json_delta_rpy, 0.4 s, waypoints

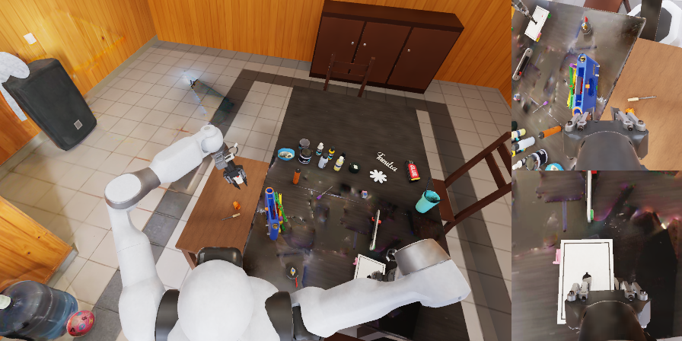R 190 -601 64, 24 -10 -97, -40 -92 0, 48. L 545 -21 234, -11 -40 -91, -20 90 -38, 35. Camera -119 -62 1162, 63 -1 -77, 1 -100 2

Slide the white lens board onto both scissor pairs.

{"right": {"grip": 0.03}, "left": {"position": {"x": -73.8, "y": 55.7, "z": 165.8}, "rotation": {"roll": -7.0, "pitch": -13.9, "yaw": -3.8}, "grip": 0.40}}
